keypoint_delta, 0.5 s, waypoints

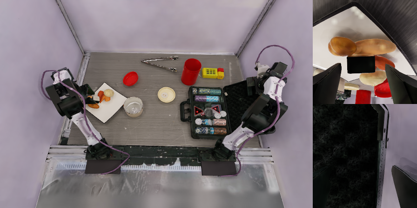R 601 842 522, 26 86 43, 96 -27 -2, 87. L -381 927 525, 22 98 -2, -30 9 95, 66. Camera 981, 1 88 47, 100 -1 0

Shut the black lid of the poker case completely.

R493523501501504493501502496 L506510500496502500496499490
